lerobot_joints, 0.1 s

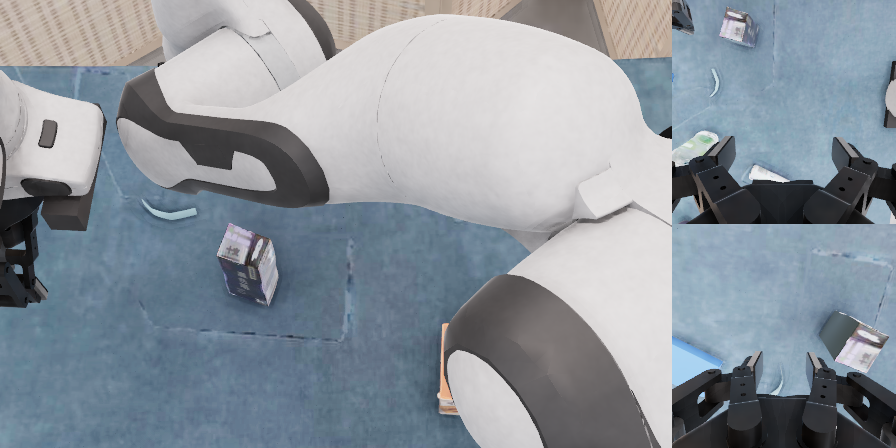R joints 19 24 18 -109 -8 131 79, 506 117 151, -2 1 -100, -99 -11 2, 40. L joints 0 -40 1 -154 0 113 46, 331 249 303, 0 0 -100, -100 2 0, 85. Camera 26 -11 1013, 42 1 -91, 3 -100 0
{"right_j1.pos": 19.2, "right_j2.pos": 23.8, "right_j3.pos": 17.6, "right_j4.pos": -109.3, "right_j5.pos": -7.7, "right_j6.pos": 131.4, "right_j7.pos": 79.3, "right_grip.pos": 47, "left_j1.pos": -0.5, "left_j2.pos": -40.3, "left_j3.pos": 0.5, "left_j4.pos": -154.0, "left_j5.pos": 0.1, "left_j6.pos": 113.4, "left_j7.pos": 46.1, "left_grip.pos": 100}

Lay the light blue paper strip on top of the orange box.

{"right_j1.pos": 22.5, "right_j2.pos": 31.2, "right_j3.pos": 16.6, "right_j4.pos": -102.7, "right_j5.pos": -10.9, "right_j6.pos": 131.9, "right_j7.pos": 82.8, "right_grip.pos": 47, "left_j1.pos": -0.5, "left_j2.pos": -40.3, "left_j3.pos": 0.5, "left_j4.pos": -154.0, "left_j5.pos": 0.1, "left_j6.pos": 113.4, "left_j7.pos": 46.1, "left_grip.pos": 100}
